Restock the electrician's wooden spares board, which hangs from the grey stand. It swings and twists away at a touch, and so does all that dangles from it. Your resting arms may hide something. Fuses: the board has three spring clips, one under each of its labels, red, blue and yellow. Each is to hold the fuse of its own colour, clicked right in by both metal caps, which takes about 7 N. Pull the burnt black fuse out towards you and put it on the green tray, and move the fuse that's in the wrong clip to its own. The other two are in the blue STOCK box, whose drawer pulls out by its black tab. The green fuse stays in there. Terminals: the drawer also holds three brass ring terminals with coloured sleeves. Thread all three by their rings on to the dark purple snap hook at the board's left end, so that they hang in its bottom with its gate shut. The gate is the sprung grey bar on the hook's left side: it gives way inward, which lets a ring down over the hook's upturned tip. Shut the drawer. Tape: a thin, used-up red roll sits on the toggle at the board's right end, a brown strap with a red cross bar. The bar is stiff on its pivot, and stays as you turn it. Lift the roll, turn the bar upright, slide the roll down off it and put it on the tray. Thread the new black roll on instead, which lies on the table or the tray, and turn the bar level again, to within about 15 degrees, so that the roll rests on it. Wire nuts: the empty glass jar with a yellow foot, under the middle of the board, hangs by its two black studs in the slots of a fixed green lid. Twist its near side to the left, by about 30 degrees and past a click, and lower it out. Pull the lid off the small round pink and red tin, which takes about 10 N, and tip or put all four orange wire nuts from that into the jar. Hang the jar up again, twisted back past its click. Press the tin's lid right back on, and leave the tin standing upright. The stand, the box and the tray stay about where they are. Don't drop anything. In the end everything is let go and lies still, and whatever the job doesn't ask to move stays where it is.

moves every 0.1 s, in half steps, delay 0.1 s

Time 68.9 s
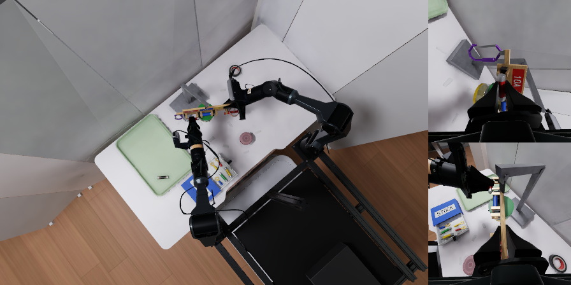C581 R509764332426566488485501599008 L473766319482532593502405532012

L496502499
L496502499
L496502499
L496502499
L496502499
L496502499
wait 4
L503500503503484500490
L506498508504470498490
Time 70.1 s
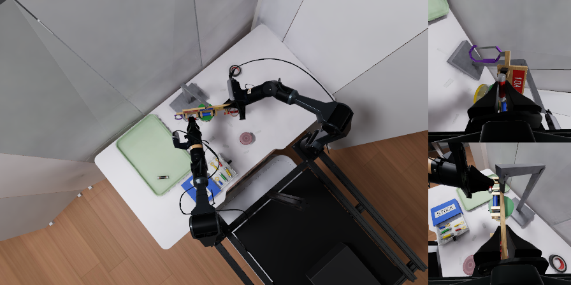C581 R509764332426566488485501599008 L472766319480532593502405533013

L498502517501474498490
L488506526497486500490
L487504533
L487506533
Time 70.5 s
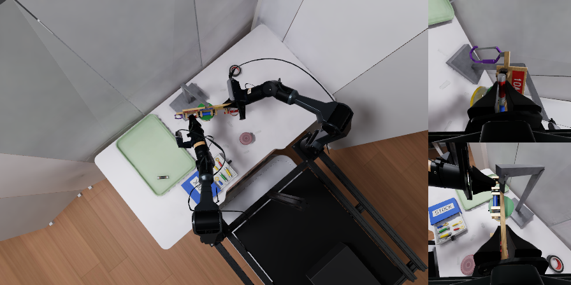C581 R509764332426566489484498599008 L472766322471531590499405532013

L490506526
R500500494493502499492 L491504519
R500500494492504501492 L492504515
R500500494492504501492 L495500509504496498490
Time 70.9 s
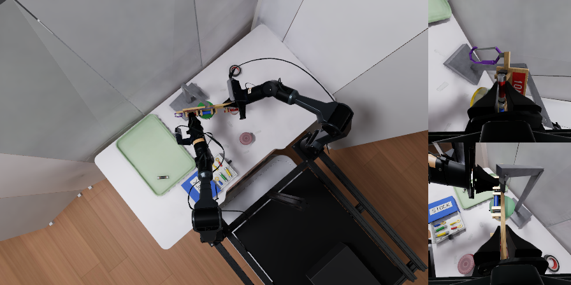C581 R509763333426567490483495598008 L472767324472533590499406534013

R498500493492504501492 L499496504505496497490
R498500493492504501492 L502494501507496498490
R500502494492504501492 L504492498507496498490
R498502496492504501492 L497496497505496497490
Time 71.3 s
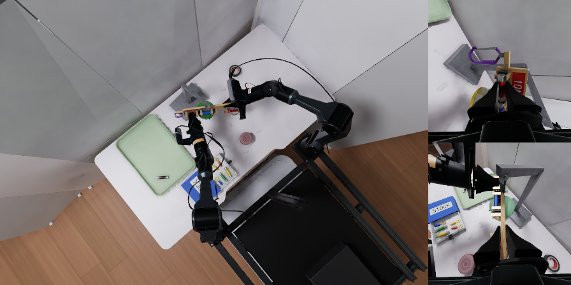C581 R509763333426567490483496598008 L472767324471532590499406534012

R500500497493504499492 L494500500504496495490
R500500497494502500492 L493500502504496495490
R498500496494502500492 L496500502503496497490
R498500496494502500492 L496498502503496497490
R498500496494502500492 L496498502503496497490
R498500496494502500492
R498500496494502500492 L497498503504496495490
R498500496494502500492 L499498502504496495490
R500500497494502500492 L499498502504496495490
hold
L496498502503496497490
R498500496 L496500502504496495490
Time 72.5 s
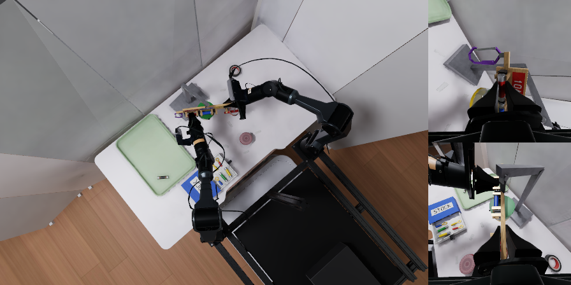C581 R509763333426567490484497599008 L472767324471532590500406533012

R498500496 L496500502504496495490
L497498503504496495490
L495502512
L493506520501496496490
L493504520
L493504520
L494506516501496496490
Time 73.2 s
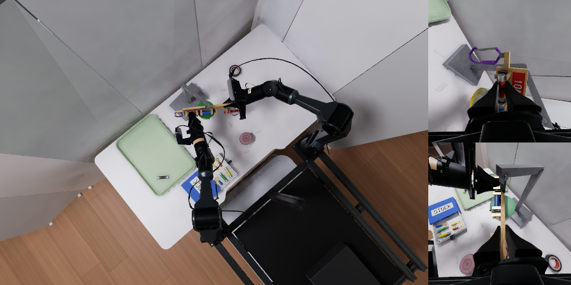C581 R509763333426567490484498599008 L472766325471532590500406533012

L496502507504496495490
L496500502505494494490
L497498497505494494490
L498496493505494494490
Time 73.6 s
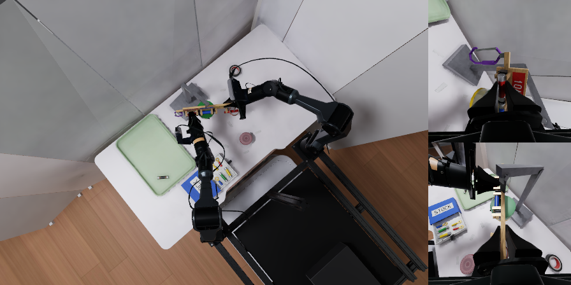C581 R509763333426567489484499599008 L472767324471532590500406534012

L497494492507494495490
L497498497505496494490
R496500505507500501492 L496500502504496495490
R498500506507498501492 L496500502504496495490
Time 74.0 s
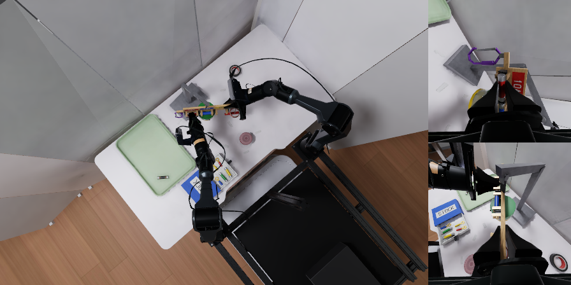C581 R510764332426567488485502599008 L472766324470532590500406533012

R497500503507498501492 L496500502504496495490
R497500503506498500492 L496500502504496495490
R497500503506498500492 L496500502504496495490
R497500503506498500492 L496500502504496495490
R497500503507498501492 L496500502504496495490
R497500503507498501492
R497500503506498500492
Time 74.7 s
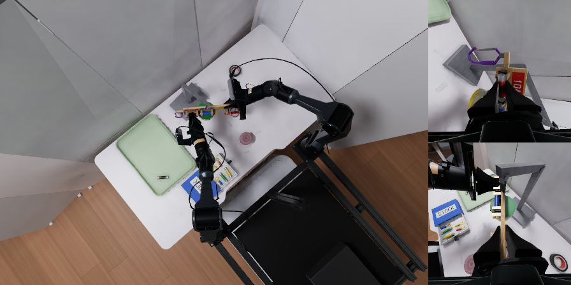C581 R510764332426567488485502599008 L472766324470531590500405532012

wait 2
R497500503 L492504515500498497490
R497500503507498501492 L489506525
L489506525
L491508519
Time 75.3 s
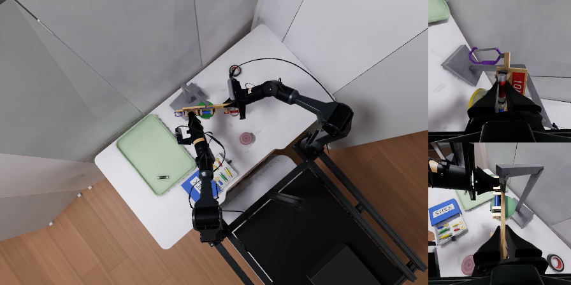C581 R509763333425566490485498599008 L471766325469530590499405531012

R502504494 L494510513
R504504493 L499508504
R504504493 L501506498
R504504493 L502504494
R504504493 L506502490500500497490
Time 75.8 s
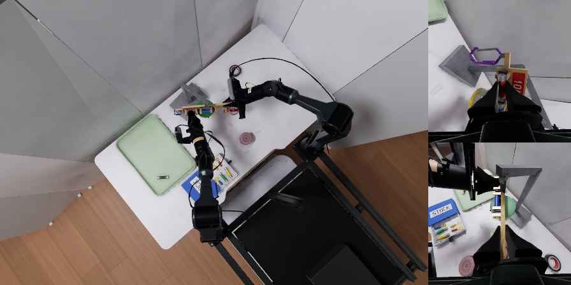C581 R509763333425566491485497599008 L471766326469530590499405531012

R502504494 L508500485
R501502496 L505498488
L500500494
L496502499
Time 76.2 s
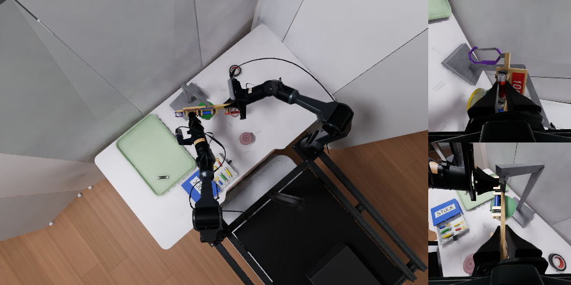C581 R510764332426567488485501599008 L472766324470531590497405531012

L496502499
L496502499
L496502499
L496502499
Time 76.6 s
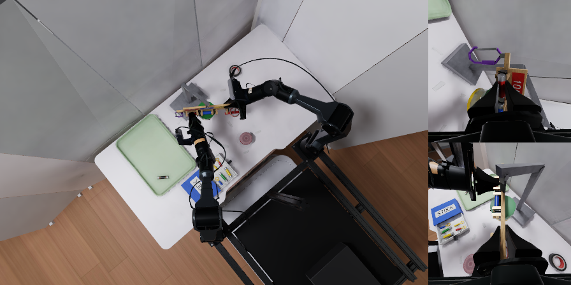C581 R510764332426567488485501599008 L472766324470530590497405531012

L496502499
hold
hold
hold
hold
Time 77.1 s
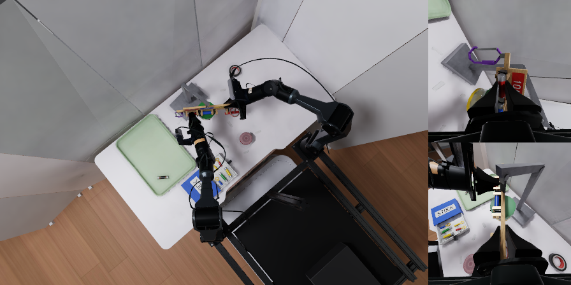C581 R510764332426567488485501599008 L472766324470530590497405531012

hold
L496508499497508503490
L497512497497518503490
L497512500502526501490
L500514503503528500490
L499510510500522500490
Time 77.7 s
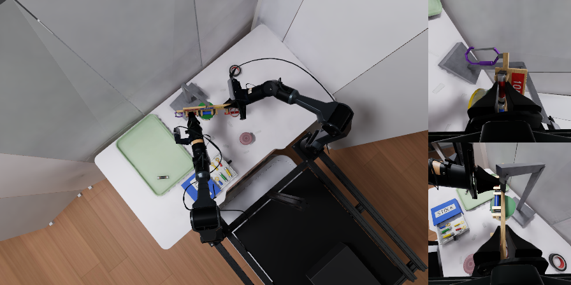C581 R510764332426567488485501599008 L472766325479528594503404529012

L498506517498514499490
L497506516497506497490
L499508513
L503512508
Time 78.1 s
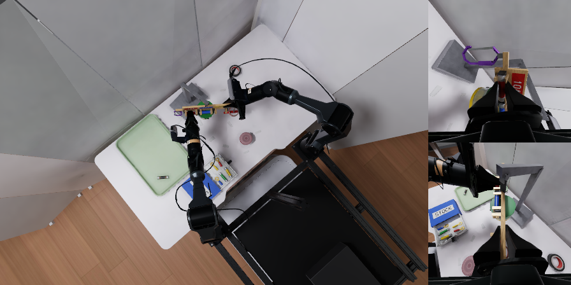C581 R509763333426566490486500599008 L471766326486526596506404527012

L507508501497500497490
L510506495
L512504492498498499490
L513502488
L515500486
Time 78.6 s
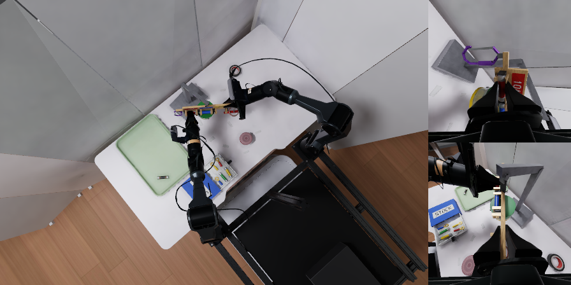C581 R509764332426567489485500599008 L472766325485526595505404527012

L509500492
L503504497
R497498503 L504502498
R497498503 L504502498
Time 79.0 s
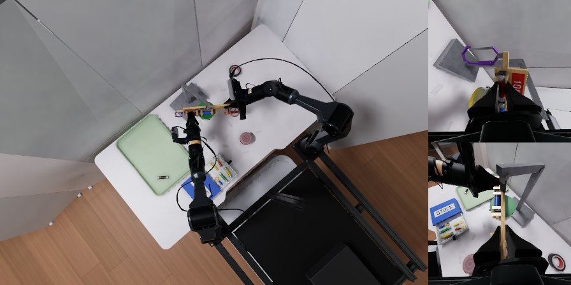C581 R510764332426567489485500599008 L472766325485526595505404527012

L503502497
L503502497
L504502498
L503502497
L503502497
L504502498
L504502498
L503502497
L503502497
L505502497
L504502498
L503502497
L507498477497500500514
L511492457499500502510
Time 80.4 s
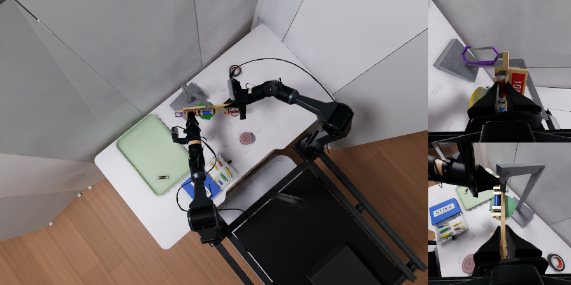C581 R510764332426567489485500599008 L472766325485526595505404527014

L526504437490504505506
L542514431485508505500
L546520439482510505500
L557540459473514506500
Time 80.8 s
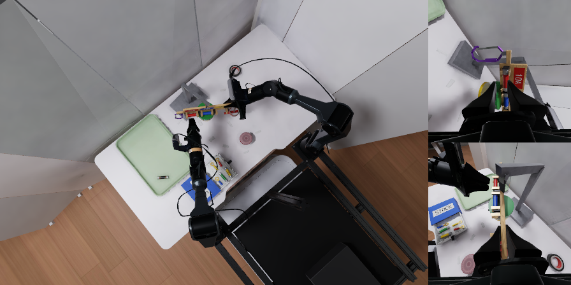C581 R509764333426567489485499599008 L473767315485529594507405531022

L568558480465520509500
L560552489469518508500
L561554485467520511500
L567556481464522511500
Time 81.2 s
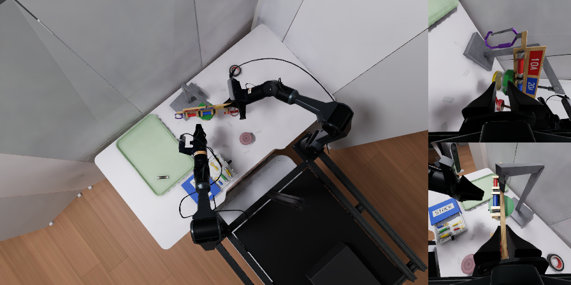C581 R509764333426567489485499599008 L481775311491544589513412545022

L557546483470518511500
L559548475470520511500
L563552467465524512500
L553542472471518509500
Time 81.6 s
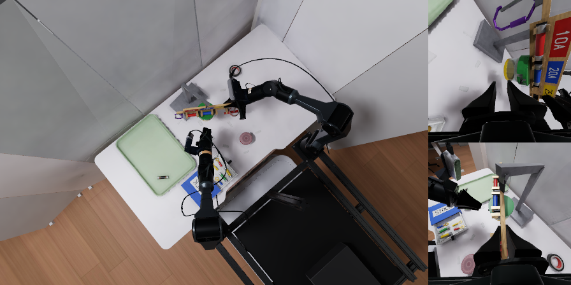C581 R509764333426567489485499599008 L489783308497558581523421557022

L557544465467522511500
L561546458464526511500
L550536464471520509500
L551538457468522509500
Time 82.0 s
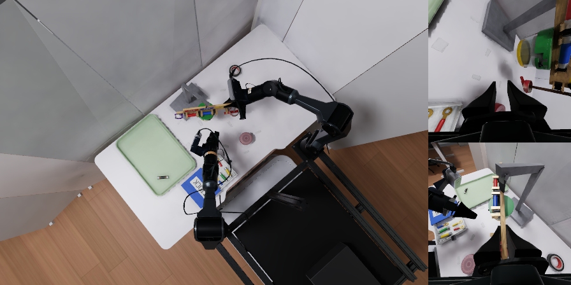C581 R509764333426567489485499599008 L496790302501571570535434566022

L555540450464524511500
L545532457471522509500
L546532450468524509500
L551536441465526509500
